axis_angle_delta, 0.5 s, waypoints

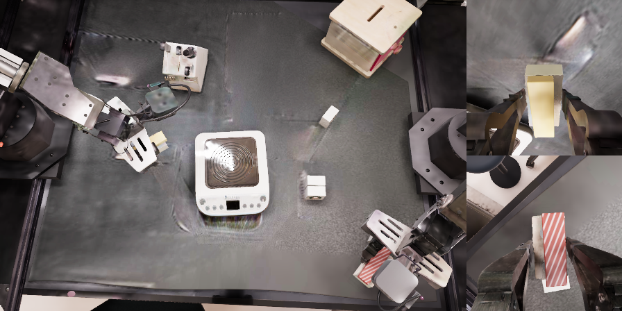R -248 -261 68, -31 25 -92, 63 78 0, 36. L -31 191 65, 12 -16 -98, 82 58 0, 36. Camera -300 -4 800, 33 2 -94, 5 -100 0

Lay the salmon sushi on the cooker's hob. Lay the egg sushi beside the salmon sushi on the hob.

right position: 8.3 12.6 3.6; rotation: -0.05 -0.03 -1.00 23.2; gripper: 2.2
left position: 0.0 -0.1 0.1; rotation: -0.80 -0.47 -0.36 0.2; gripper: 2.2
